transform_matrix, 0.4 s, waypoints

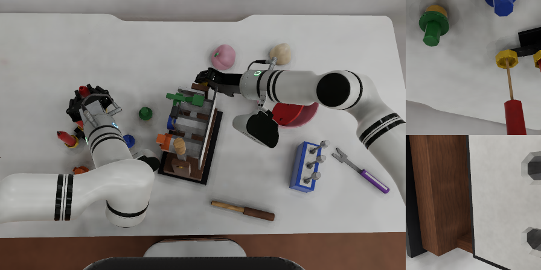R 461 -21 115, 37 62 -69, 17 69 70, 20. L 418 231 146, 72 42 -56, -51 86 0, 21. Camera 149 3 782, 27 -3 -96, -1 -100 3
right matrix: -0.914 0.168 0.368 0.461 0.376 0.689 0.619 -0.021 -0.150 0.705 -0.694 0.115; gripper: 0.020
left matrix: -0.478 -0.508 0.717 0.418 -0.283 0.862 0.421 0.231 -0.831 -0.002 -0.556 0.146; gripper: 0.021

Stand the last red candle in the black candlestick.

right matrix: -0.915 0.168 0.367 0.461 0.375 0.690 0.619 -0.022 -0.149 0.704 -0.695 0.115; gripper: 0.000
left matrix: -0.481 -0.507 0.715 0.417 -0.284 0.862 0.420 0.230 -0.829 -0.002 -0.559 0.095; gripper: 0.000
